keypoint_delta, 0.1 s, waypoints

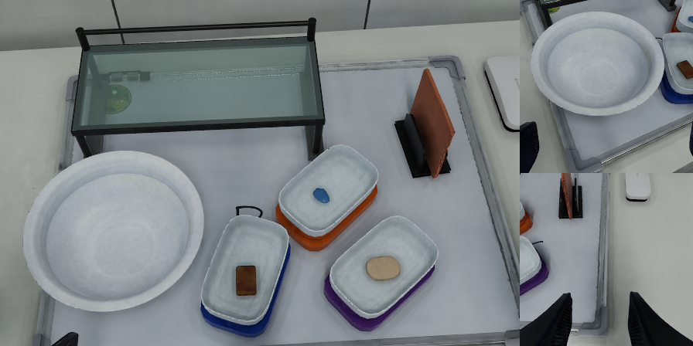R 309 513 202, -2 69 72, 100 -5 7, 36. L -223 533 166, 30 66 69, 94 -7 -34, 100. Camera 729, -1 85 52, 100 1 0

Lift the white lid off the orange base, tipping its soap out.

R487503561498508490489510492 L545519551514498480524498506
